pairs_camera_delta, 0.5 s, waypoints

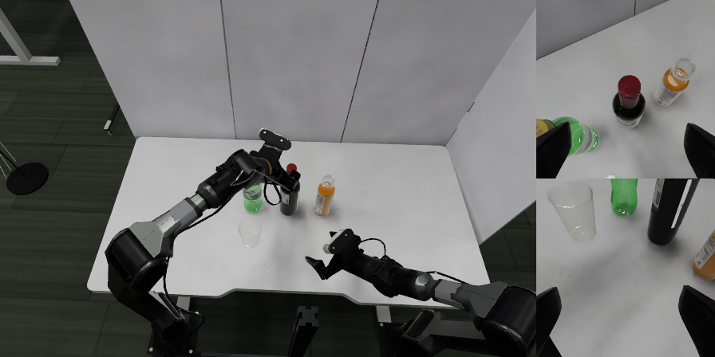R 147 189 946, -57 -14 81, 71 -58 40, 94. L 28 -18 897, 35 1 94, 84 45 -31, 91. Camera 1024, -1 -57 -82

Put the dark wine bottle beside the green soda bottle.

R: position x=+0 y=+0 z=+0 rotation rx=+0.0 ry=+0.0 rz=+0.1 grip=+1 | L: position x=-2 y=+3 z=-6 rotation rx=-0.6 ry=-0.1 rz=+0.8 grip=+1
